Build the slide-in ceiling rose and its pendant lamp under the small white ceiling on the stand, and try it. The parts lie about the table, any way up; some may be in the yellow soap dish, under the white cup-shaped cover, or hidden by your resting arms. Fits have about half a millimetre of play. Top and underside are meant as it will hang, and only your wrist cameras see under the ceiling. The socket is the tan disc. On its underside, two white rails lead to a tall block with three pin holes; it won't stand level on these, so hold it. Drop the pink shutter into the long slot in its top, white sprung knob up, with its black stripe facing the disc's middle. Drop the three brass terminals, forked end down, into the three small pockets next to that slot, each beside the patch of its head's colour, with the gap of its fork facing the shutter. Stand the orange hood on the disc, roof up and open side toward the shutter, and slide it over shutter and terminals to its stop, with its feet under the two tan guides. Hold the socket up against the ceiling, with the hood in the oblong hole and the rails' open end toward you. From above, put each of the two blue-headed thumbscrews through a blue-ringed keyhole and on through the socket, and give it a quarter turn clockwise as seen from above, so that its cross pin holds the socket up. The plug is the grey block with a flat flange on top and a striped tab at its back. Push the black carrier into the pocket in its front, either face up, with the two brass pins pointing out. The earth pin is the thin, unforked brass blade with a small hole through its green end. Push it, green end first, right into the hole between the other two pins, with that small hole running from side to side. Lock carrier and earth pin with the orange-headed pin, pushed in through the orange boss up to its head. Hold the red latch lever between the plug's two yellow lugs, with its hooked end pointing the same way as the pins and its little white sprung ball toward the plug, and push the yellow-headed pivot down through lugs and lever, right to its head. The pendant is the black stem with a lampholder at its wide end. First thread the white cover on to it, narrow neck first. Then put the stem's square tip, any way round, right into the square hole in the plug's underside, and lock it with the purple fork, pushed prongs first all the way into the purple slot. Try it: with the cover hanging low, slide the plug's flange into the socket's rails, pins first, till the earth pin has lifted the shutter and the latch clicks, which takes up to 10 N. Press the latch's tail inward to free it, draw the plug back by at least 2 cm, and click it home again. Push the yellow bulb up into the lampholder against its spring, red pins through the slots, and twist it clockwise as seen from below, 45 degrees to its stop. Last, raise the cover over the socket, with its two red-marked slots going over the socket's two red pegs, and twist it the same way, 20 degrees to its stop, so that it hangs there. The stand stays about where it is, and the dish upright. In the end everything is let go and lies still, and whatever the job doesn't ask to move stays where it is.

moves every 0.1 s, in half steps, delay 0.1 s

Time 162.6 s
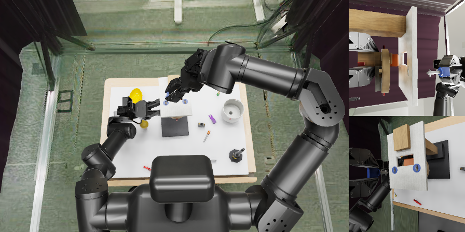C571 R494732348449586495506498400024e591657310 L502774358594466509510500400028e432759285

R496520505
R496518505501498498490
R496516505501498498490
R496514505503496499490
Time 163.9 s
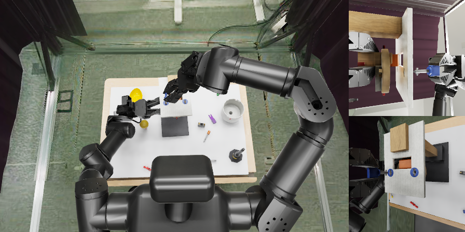C571 R492738350450587495510500400024e588659312 L502771358593466509510500400028e429758285

L501478498
L501478498501500498490
L501488498
hold
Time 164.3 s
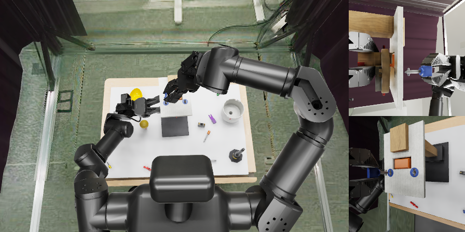C571 R492738350450587495510500400024e588659312 L502767358593465509509500400028e425758283

hold
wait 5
L500496500
L500494500
L500492500
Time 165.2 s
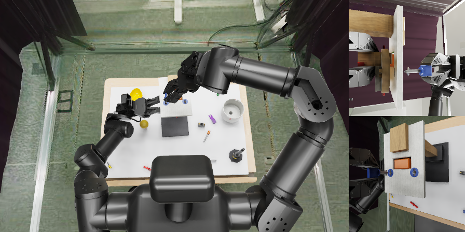C571 R492738350450587495510500400024e588659312 L502766358593465509509499400028e425758283

L498494499
L500494500
L501494498
L501492498
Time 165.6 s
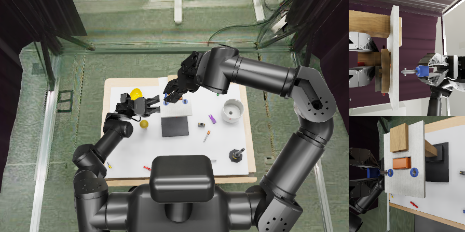C571 R492738350450587495510500400024e588659312 L502765358593465509510499400028e424758283

L501490498
L501494498
L503496499
L503496499
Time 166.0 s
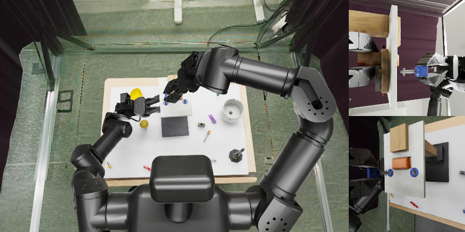C571 R492738350450587495510500400024e588659312 L502764358593465509510499400028e422757282

L500496500
L500496500
L500496500
L500496500
L502496501
L502496501
R500506500 L502496501
R501510498 L502496501
R501510498 L502496501
R501510498 L502496501
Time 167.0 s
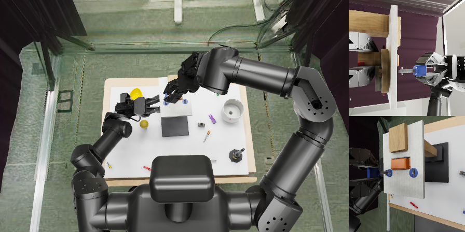C571 R492739350450587495509500400024e588660313 L502764358593465509509499400028e422757282

R501510498 L502496501
R499512497
R499510497
R499512497
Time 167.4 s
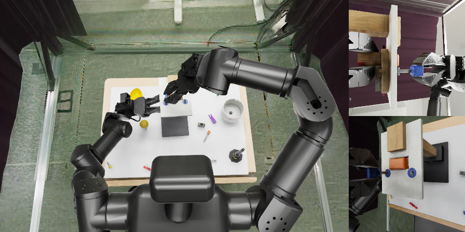C571 R492741350450587495509500400024e588660313 L502764358593465509509499400028e422757282

R499512497
R501514498
R503516499
R502514501
